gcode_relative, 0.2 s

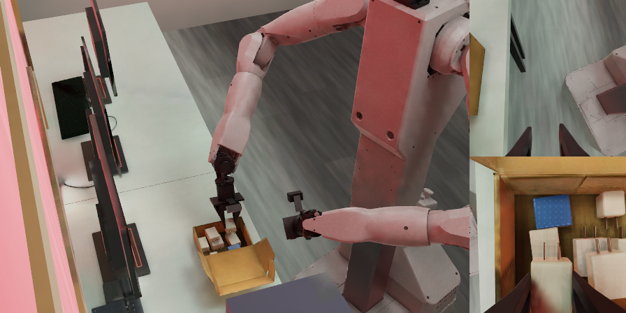R 499 -234 72, 16 37 -91, 92 -39 0, 34. L 387 -53 132, -28 -60 -75, -91 41 1, 23. Base. Head -44 60. Camera 1360 852 1548, -48 -59 -65, -78 63 0

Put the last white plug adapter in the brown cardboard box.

T1 G91 G1 X1.5 Y3.3 Z-12.4 A0.1 B0.0 C0.1 S28.3
T2 G91 G1 X0.0 Y0.0 Z0.0 A0.0 B0.0 C0.0 S24.2
